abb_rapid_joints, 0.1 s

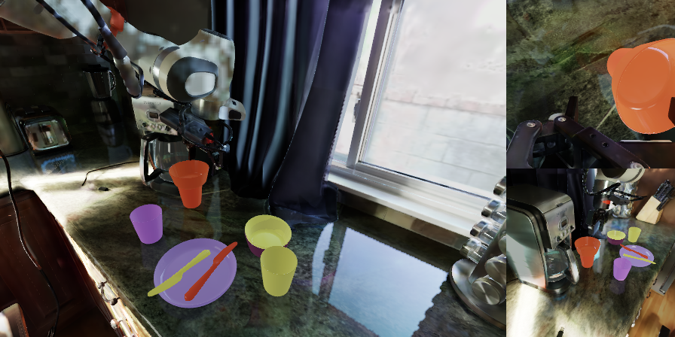R joints -2 11 9 -109 13 122 -7, 599 118 161, -2 23 -97, -11 97 23, 88. Camera 217 -400 493, 67 58 -47, 66 -75 2
MoveAbsJ [-2.1,11.4,9.1,-109.3,13.3,121.5,-7.2], vmax, fine, tool0;
g_MoveTo 88.1;

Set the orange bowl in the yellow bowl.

MoveAbsJ [-2.0,12.3,9.2,-108.1,13.6,120.4,-7.3], vmax, fine, tool0;
g_MoveTo 88.4;
